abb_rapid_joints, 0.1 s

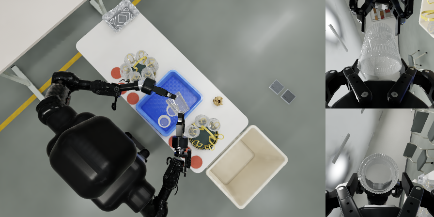R joints -13 -31 76 104 -63 19 31, 354 -132 403, 71 67 21, 28 2 -96, 78. L joints -21 22 -36 -94 70 -10 -25, 382 -64 414, 37 -93 4, 20 4 -98, 81. Camera 211 -150 1388, 9 9 -99, 72 -70 0
T_ROB_R: MoveAbsJ [-12.6,-31.4,76.2,103.9,-63.2,18.5,30.9], vmax, fine, tool0;
T_ROB_R: g_MoveTo 77.8;
T_ROB_L: MoveAbsJ [-21.4,22.0,-36.4,-93.8,69.6,-9.8,-24.8], vmax, fine, tool0;
T_ROB_L: g_MoveTo 80.5;

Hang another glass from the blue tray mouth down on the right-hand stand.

T_ROB_R: g_MoveTo 78.1;
T_ROB_L: MoveAbsJ [-20.9,21.5,-36.1,-94.3,70.1,-9.1,-24.3], vmax, fine, tool0;
T_ROB_L: g_MoveTo 59.6;
